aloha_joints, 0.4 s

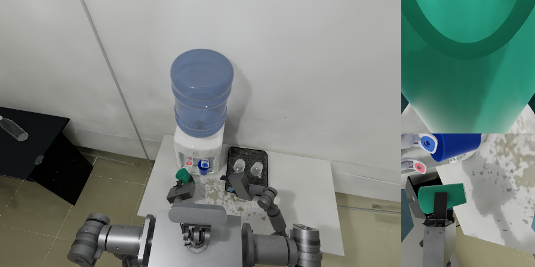R joints 112 -92 58 116 31 -87 -97, 354 -135 207, 35 68 -65, -44 -49 -75, 82. L joints -70 -104 150 -92 79 55 -100, 394 101 123, 89 -13 -44, 13 -85 51, 69. Camera -104 -18 1386, 55 3 -83, 7 -100 0
[-1.216, -1.818, 2.622, -1.609, 1.385, 0.965, -1.748, 0.85, 1.949, -1.609, 1.014, 2.021, 0.534, -1.526, -1.685, 1.00]

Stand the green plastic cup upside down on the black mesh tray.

[-1.209, -1.895, 2.610, -1.599, 1.207, 0.843, -2.088, 0.76, 1.949, -1.609, 1.014, 2.021, 0.534, -1.526, -1.685, 1.00]
